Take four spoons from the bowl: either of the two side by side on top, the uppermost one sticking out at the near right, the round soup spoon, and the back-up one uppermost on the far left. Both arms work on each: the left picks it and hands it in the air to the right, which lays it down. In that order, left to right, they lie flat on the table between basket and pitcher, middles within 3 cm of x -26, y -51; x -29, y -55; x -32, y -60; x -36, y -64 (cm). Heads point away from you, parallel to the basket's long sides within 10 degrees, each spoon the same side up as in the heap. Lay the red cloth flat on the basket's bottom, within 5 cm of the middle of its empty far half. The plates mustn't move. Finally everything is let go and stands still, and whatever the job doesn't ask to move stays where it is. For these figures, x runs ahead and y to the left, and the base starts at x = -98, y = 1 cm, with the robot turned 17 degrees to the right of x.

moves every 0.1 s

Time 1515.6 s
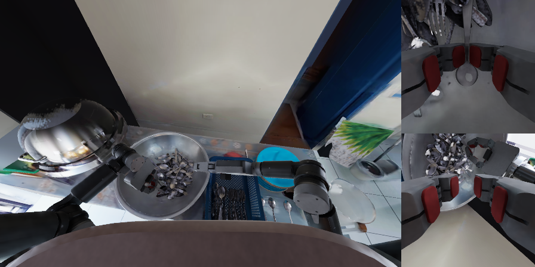C551 R497653318428562531432430480032e587626241 L424723319506600498461500408011e399617264 E500550

hold
hold
R500500500500501500507
hold
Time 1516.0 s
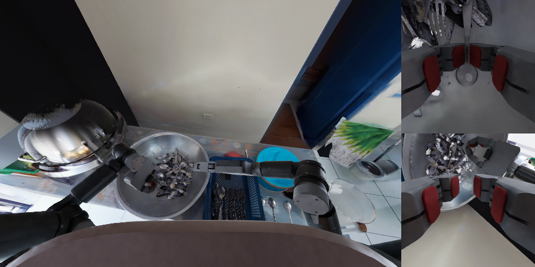C551 R497653318428562531431430480029e587626241 L424723319506600498461500408011e399617264 E500550

hold
R500500500500500500506
hold
hold
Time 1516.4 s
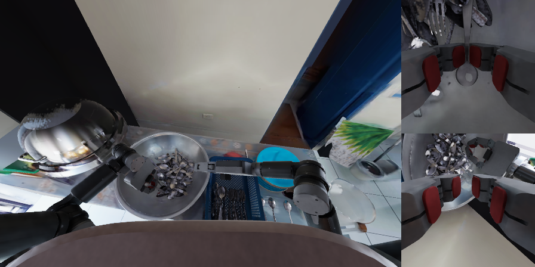C551 R497653318428562531432430481026e587626241 L424723319506600498461500408011e399617264 E500550

R501500500500500500506
L500498500
L500496500
L500496500
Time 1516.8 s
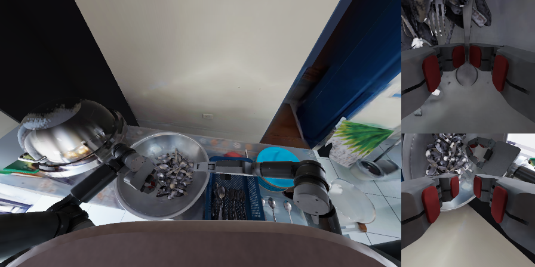C551 R497653318428562531432430481034e587626241 L424723318506600498461500408011e399617264 E500550

L501496501
L500494501
L500491500
R500500501500500500506 L501491500
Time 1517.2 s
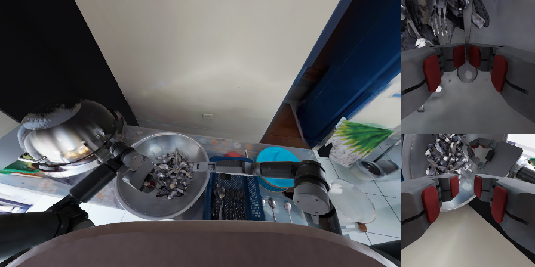C551 R497653318428562531432430481034e587626241 L424720318506600498460500408010e399617264 E500550

L501491501
L500490501
R500500500500500500506 L500491501
L500500500
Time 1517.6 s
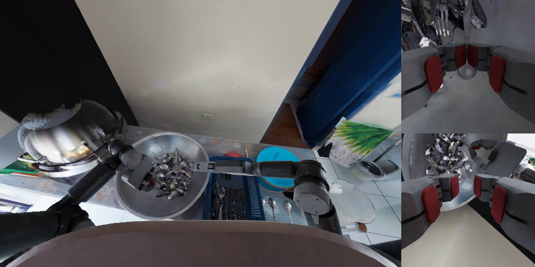C551 R497653318428562531432430481030e587626241 L424716318506600498460500408011e399617264 E500550

L500500500
R500501500500500500506 L500498500
hold
hold
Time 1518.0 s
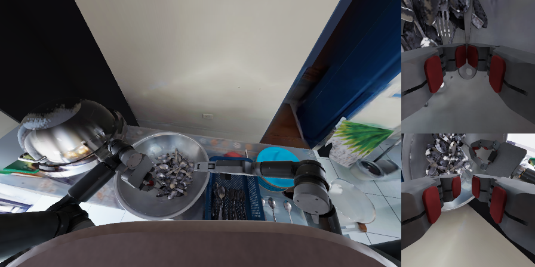C551 R497653318428562531432430481031e587626241 L424716318506600498460500408011e399617264 E500550

R500500500500500500506
hold
hold
hold
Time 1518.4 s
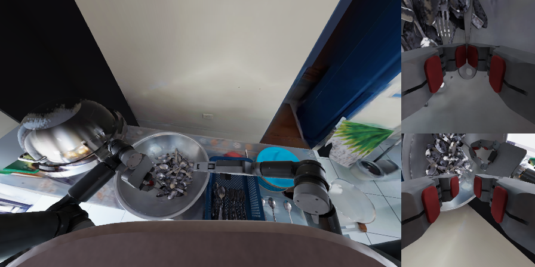C551 R497653318428562531432430481034e587626241 L424716318506600498460500408011e399617264 E500550

hold
hold
hold
R500500500500500500505
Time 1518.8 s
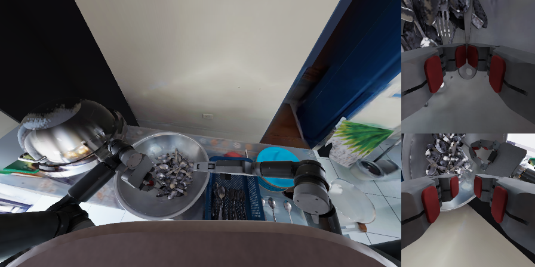C551 R497653318428562531432430481035e587626241 L424716318506600498460500408011e399617264 E500550

hold
hold
R501500500500500500507
hold
